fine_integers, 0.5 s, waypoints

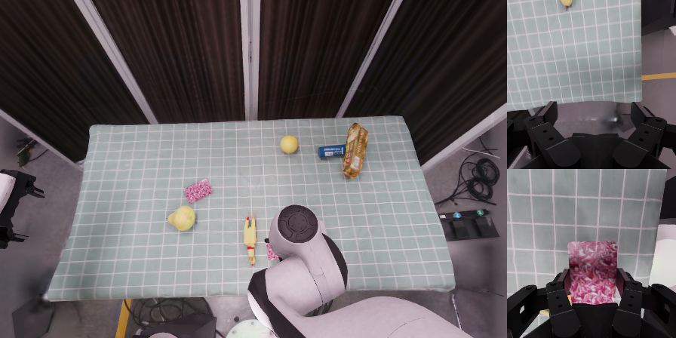R 309 -63 94, 1 -1 -100, -99 -16 -1, 52. L 310 498 308, 1 1 -100, -100 2 -1, 85. Camera 193 8 889, 41 3 -91, 7 -100 0
30904,-6279,9397,23870,-20405,304,5226,30959,49796,30803,-21913,22341,-51,8492

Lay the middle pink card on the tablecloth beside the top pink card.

30483,-6767,1945,23085,-21310,29,3842,31001,49853,30777,-21989,22244,-102,8492
